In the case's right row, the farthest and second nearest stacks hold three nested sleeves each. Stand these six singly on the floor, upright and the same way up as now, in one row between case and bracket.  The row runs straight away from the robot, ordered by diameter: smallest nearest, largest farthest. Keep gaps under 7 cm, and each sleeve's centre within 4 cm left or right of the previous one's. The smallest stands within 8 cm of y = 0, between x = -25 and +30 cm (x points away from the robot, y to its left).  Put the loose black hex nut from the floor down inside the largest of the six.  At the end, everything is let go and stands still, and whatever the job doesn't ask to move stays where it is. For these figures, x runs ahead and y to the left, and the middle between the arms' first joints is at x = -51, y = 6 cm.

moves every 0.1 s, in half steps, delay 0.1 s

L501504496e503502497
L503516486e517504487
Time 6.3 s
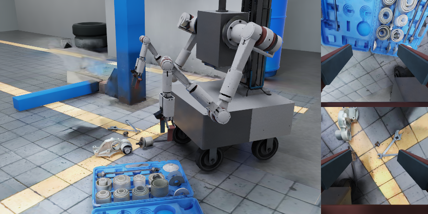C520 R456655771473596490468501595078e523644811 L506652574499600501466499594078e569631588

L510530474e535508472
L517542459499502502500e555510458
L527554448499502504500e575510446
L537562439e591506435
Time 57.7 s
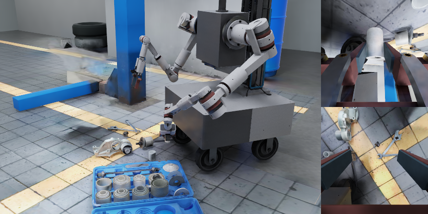C520 R456655771473596490468501595078e523644811 L511707696501564577400501501030e548603575

hold
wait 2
L499512502
L501524503
L501528503
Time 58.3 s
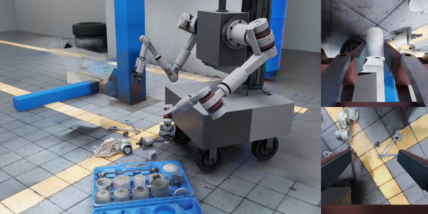C520 R456655771473596490468501595078e523644811 L510709695501564577400500501030e549604576

L501528504
L501528504
L502526505
L501526504
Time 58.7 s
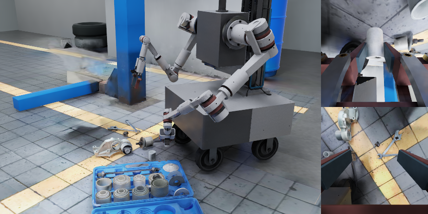C520 R456655771473596490468501595078e523644811 L510715696501564577400500501030e551609579

L501526504
L502528505
L501528503
L501528503
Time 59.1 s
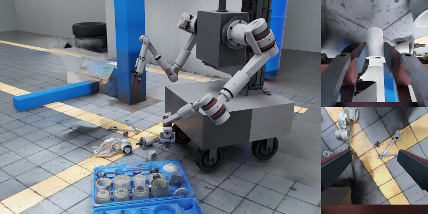C520 R456655771473596490468501595078e523644811 L510721697501564577400500501030e553614582

L501524504
L502524505
L501526504
L501528504
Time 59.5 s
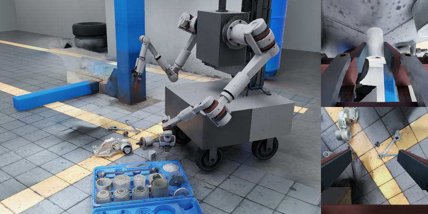C520 R456655771473596490468501595078e523644811 L510726697501564577400500501030e555618586

L501528504
L502528505
L502526505
L501520503
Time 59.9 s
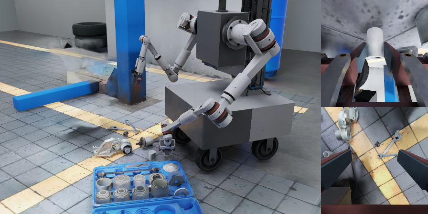C520 R456655771473596490468501595078e523644811 L510732697501564577400500501030e557622590

L499514502
L499508502501500498514
L501502503501500498514
L500500500500500500512
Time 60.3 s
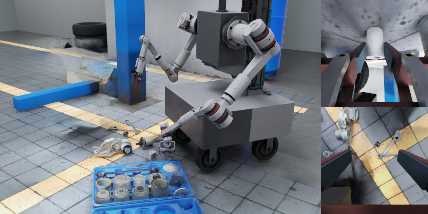C520 R456655771473596490468501595078e523644811 L510734698501564577400501501036e558624593

hold
hold
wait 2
L501488496
L500478489
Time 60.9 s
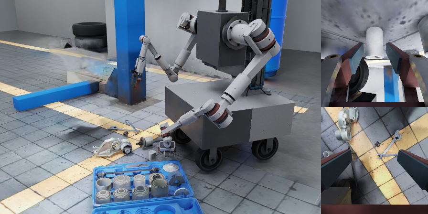C520 R456655771473596490468501595078e523644811 L510734698501563577400501501043e558623592

L498474487
L497476484
L499474485
L499474485
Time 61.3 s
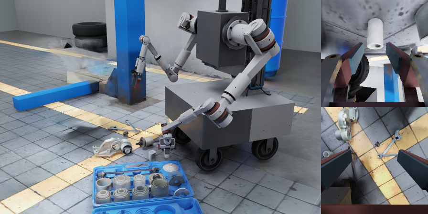C520 R456655771473596490468501595078e523644811 L510728696501563578400501501043e557620587

L500478487
L500478487
L499478485
L497476484
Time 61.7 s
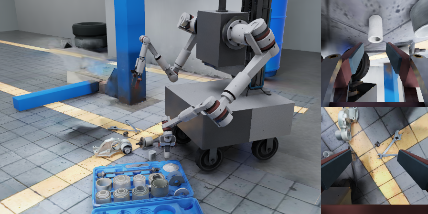C520 R456655771473596490468501595078e523644811 L510723694501563578400501501043e556616582

L499476485
L499476485
L499476485
L499474485
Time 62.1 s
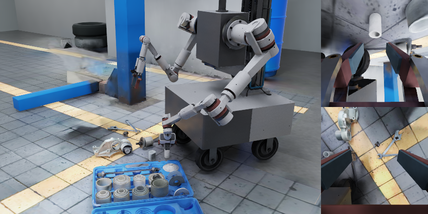C520 R456655771473596490468501595078e523644811 L510718691501563578400501501043e555612577

L499478485
L499478485
L499478485
L499476485
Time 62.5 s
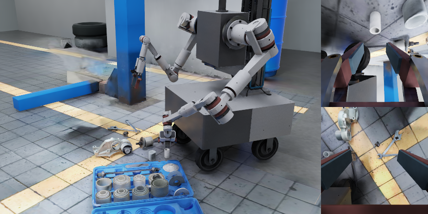C520 R456655771473596490468501595078e523644811 L510712688501563578400501501043e555608572

L499476485
L499476485
L497476484
L499476485
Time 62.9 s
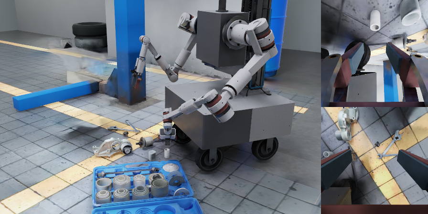C520 R456655771473596490468501595078e523644811 L510708685501563578400501501043e554605569

L498478487
L499488491
L499498497
hold
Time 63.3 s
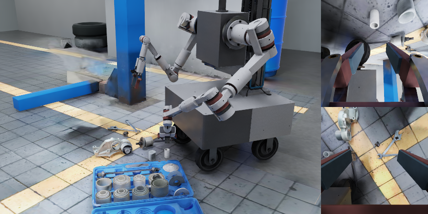C520 R456655771473596490468501595078e523644811 L510704683501563578400501501043e554602566

hold
L497502497499502504500e498498499
L486506491495506509500e497498501
L473514480491512518500e496500505
L458520470488516528500e495500507
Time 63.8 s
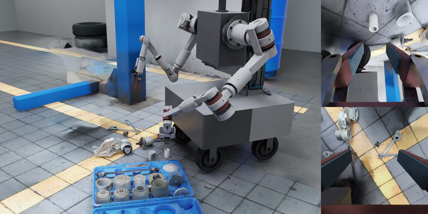C520 R456655771473596490468501595078e523644811 L509706681501566576400496504043e554602566

L444524461482522532500e493502508
L432526452478526537500e491502512
L419526443475530544500e491502514
L412526432470534547500e491502514
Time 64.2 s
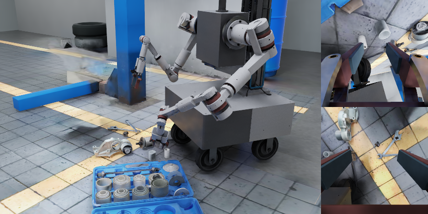C520 R456655771473596490468501595078e523644811 L496712671495575566407472524043e553602568

L402522424467536545500e488502515
L396516418464538547500e488502517
L390508411460538545500e488502517
L389500407457538542500e489502517
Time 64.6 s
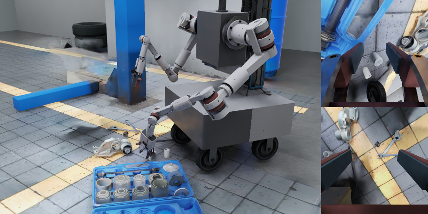C520 R456655771473596490468501595078e523644811 L475717654482586548432454558043e551602571

L390492405455538541500e489502517
L394484404456536539500e490502516
L400478406456532533500e490502516
L407472411456530529500e489502517
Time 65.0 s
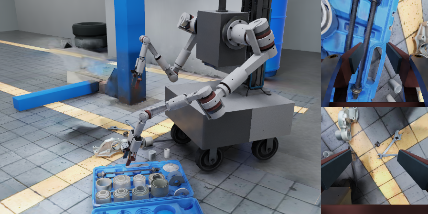C520 R456655771473596490468501595078e523644811 L451715633466591525466463587043e548603575

L417468419459528526500e490502516
L428468427463524521500e493500512
L441470438467518516500e493500512
L454472451472514513500e495500509
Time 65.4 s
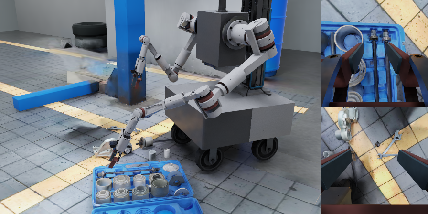C520 R456655771473596490468501595078e523644811 L433707614452588504491491599043e547603578

L468478465480512510500e498500506
L482488479490506505500e499500504
L493496491e499500502
hold
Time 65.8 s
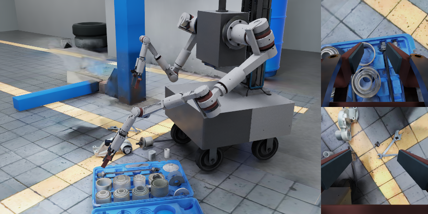C520 R456655771473596490468501595078e523644811 L429704609448585499496500600043e546603579

hold
hold
hold
L500512500500500500477
L500524500500500500477
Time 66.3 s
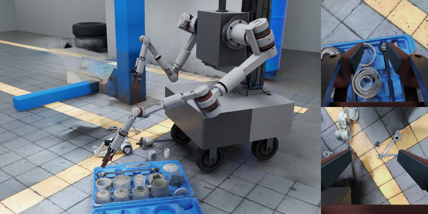C520 R456655771473596490468501595078e523644811 L428704609448585498496500600039e546603579

L500530500498500499484
L502530501
L501528503
L499522502
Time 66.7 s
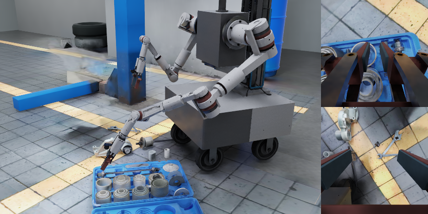C520 R456655771473596490468501595078e523644811 L428710609448585498496500600019e545605582

L499524502
L500528500
L502530501
L500528500
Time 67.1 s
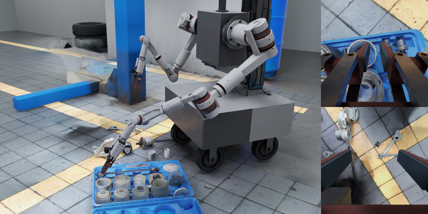C520 R456655771473596490468501595078e523644811 L428715609448585498496500600019e545608586

L500530500
L500524500
L502524501
L502526501
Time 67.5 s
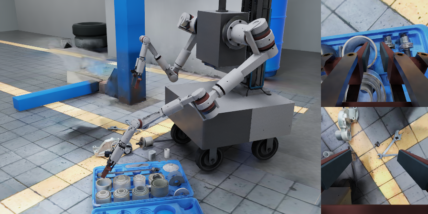C520 R456655771473596490468501595078e523644811 L428721609448585498496500600019e545610591

L501528503
L499528502
L501522503
L501510503500500500481
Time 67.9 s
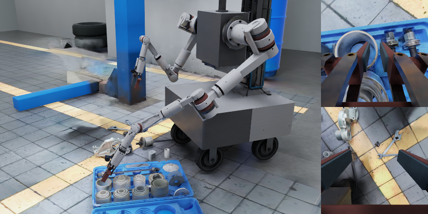C520 R456655771473596490468501595078e523644811 L428726609448585498496500600019e544612597

L500502500500500500481
L500500500500500500491
hold
hold
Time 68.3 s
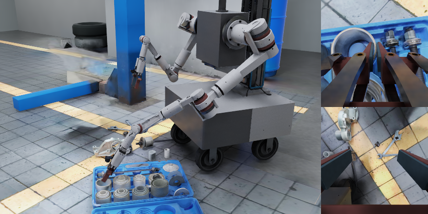C520 R456655771473596490468501595078e523644811 L428727609448585498496500600006e544612598

hold
L498490499
L496480499
L498474499
L498470499
L498470499
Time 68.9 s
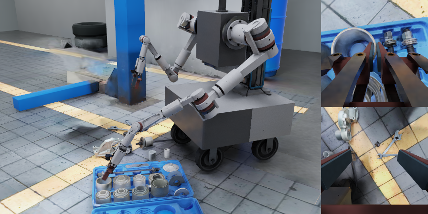C520 R456655771473596490468501595078e523644811 L428724609449586498496501600006e544611594

L498470499
L498476499
L498476499
L498472499
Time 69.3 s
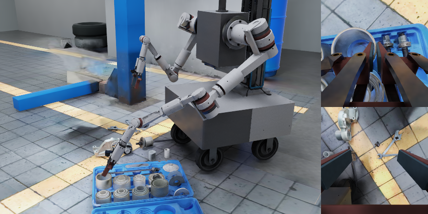C520 R456655771473596490468501595078e523644811 L428719610449586498496500600006e545609589

L499470497
L499470497
L498476499
L498488499
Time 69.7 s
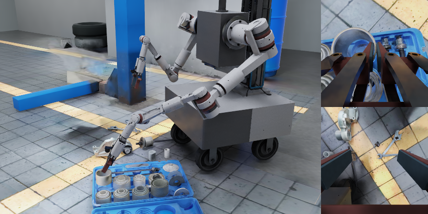C520 R456655771473596490468501595078e523644811 L428713609449586498496501600006e545607585

hold
hold
hold
L497502537502506501496e491498512
L500506630502518501496e471492545
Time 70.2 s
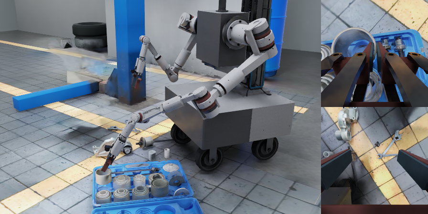C520 R456655771473596490468501595078e523644811 L428712610449586498497500600006e544606586

L514512731502532501496e452484585
L538518788499542502496e443478611
L561522777497544501496e448474620
L570520723498538499496e463476603
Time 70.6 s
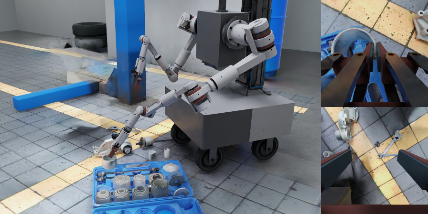C520 R456655771473596490468501595078e523644811 L435716665449585513524499597006e535602603

L552514634498524499496e477482568
L520506550498510499496e492492529
L502500507
hold
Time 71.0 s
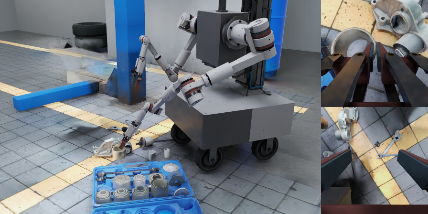C520 R456655771473596490468501595078e523644811 L442718682452586518534499594006e531600614

hold
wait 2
L503512499
L506522502
L506528502
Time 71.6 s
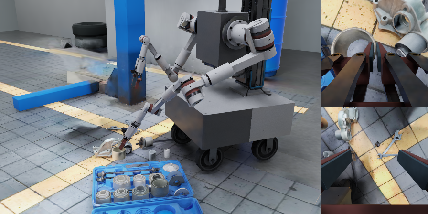C520 R456655771473596490468501595078e523644811 L442719681452586517533500594006e532601614

L502530501
L500530500
L502530501
L502528501
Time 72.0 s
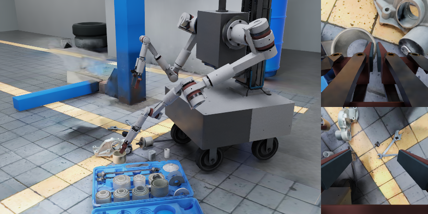C520 R456655771473596490468501595078e523644811 L443725681452586517533500594006e534604618

L502530501
L502528501
L502520501
L501514503
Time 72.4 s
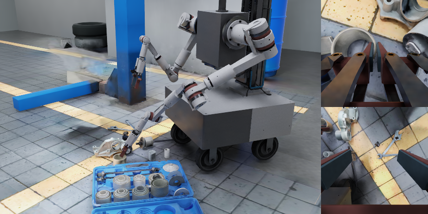C520 R456655771473596490468501595078e523644811 L443731681452586517533500594005e536608623

L499512502
L502508501500500500515
L502502501500500500515e508510501
L502502501500500500513e507508498
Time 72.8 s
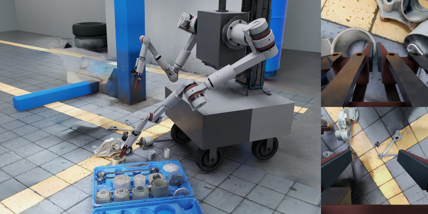C520 R456655771473596490468501595078e523644811 L442732682451585518535500594017e537609625

hold
hold
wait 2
L500488500
L500476500
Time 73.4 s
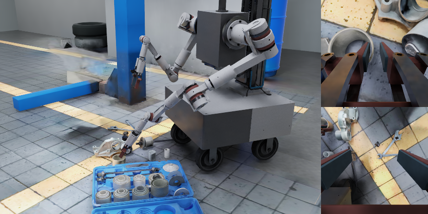C520 R456655771473596490468501595078e523644811 L442732682451585518534500594019e537609625

L499472497
L498470499
L498470499
L498480499
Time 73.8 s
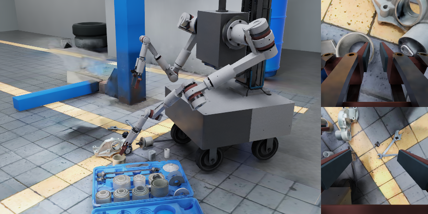C520 R456655771473596490468501595078e523644811 L442726682451585518534500594019e535606619

L500482500500500500540
L500478500500500500540
L498486499500500500540
L499496497500500500529
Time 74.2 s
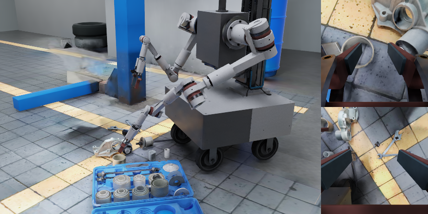C520 R456655771473596490468501595078e523644811 L442722682451585518534500594061e534604616

L502500501500500500517
L500500500500500500508
hold
hold
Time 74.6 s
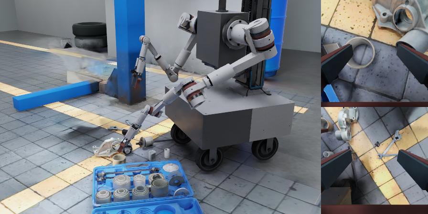C520 R456655771473596490468501595078e523644811 L442722682451585518534500594077e534603615

hold
L504502482499498497500e498496489
L513506430498490495500e495484456
L523506366497480490500e491466412
L539502310495470483500e495448379
L557490283494464481500e503432363
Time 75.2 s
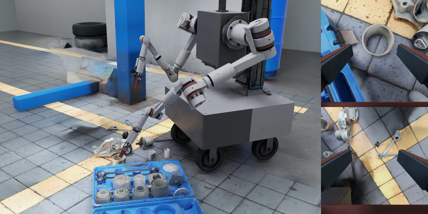C520 R456655771473596490468501595078e523644811 L448723658456589510521499598077e533596599

L576478279496460482500e516422357
L587468293498458482500e528420363
L590464326499460485500e534428383
L575466374500468487500e534442412
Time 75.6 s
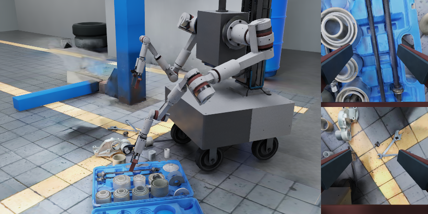C520 R456655771473596490468501595078e523644811 L463718620466594498494500600077e536584576

L549478424501482492500e523464447
L518490473501494498500e510484478
L504498495
hold
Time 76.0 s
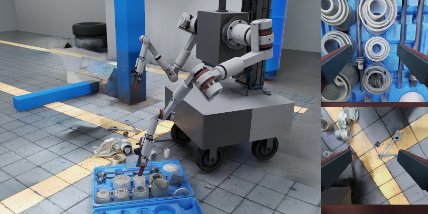C520 R456655771473596490468501595078e523644811 L472715606471596494482501598077e540577566

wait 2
L501512504
L502522507
L504528508
L502522505
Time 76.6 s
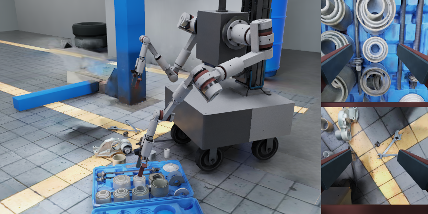C520 R456655771473596490468501595078e523644811 L472718607471596495482500598077e540579567

L501522503
L502526501
L502530501
L500530500
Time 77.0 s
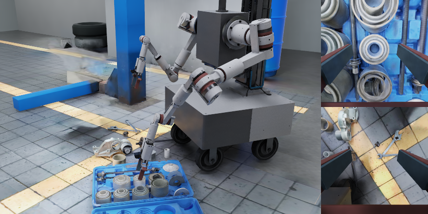C520 R456655771473596490468501595078e523644811 L472722607471596495482500598077e540583569

L502530501
L502524501
L502512501500500500474
L500504500500500500474
